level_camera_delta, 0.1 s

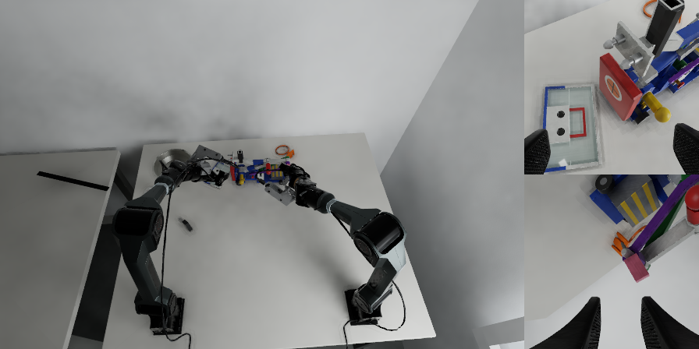R 116 874 616, 2 63 78, -80 -46 39, 32. L -177 904 636, 42 70 58, 85 -9 -51, 91. Camera 1029, 0 82 57, 100 1 0

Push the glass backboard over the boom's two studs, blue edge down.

R482497498494504539501 L475550509498493513501
